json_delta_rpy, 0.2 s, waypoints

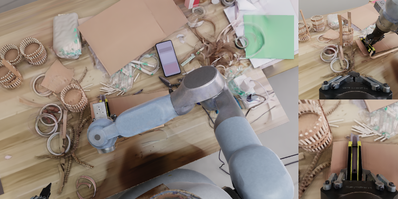R 459 9 21, 38 -11 -92, -28 -96 0, 36. L 296 274 183, 59 -50 -64, -64 -76 1, 0. Camera 106 4 1322, 25 -13 -96, -47 -88 0

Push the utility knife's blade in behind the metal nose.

{"right": {"rotation": {"roll": -0.2, "pitch": -0.1, "yaw": 0.4}, "grip": 0.00}, "left": {"position": {"x": 1.1, "y": 6.2, "z": 4.0}, "rotation": {"roll": 0.0, "pitch": 0.0, "yaw": 1.4}}}
